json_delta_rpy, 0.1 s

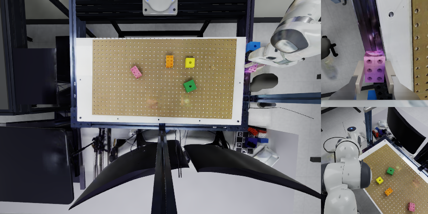R 410 571 16, 0 0 -100, -22 -98 0, 41. Camera 624 13 694, 6 -1 -100, 0 100 -1

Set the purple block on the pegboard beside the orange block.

{"arm": {"position": {"x": -0.2, "y": -0.3, "z": 8.9}, "grip": 0.44}}
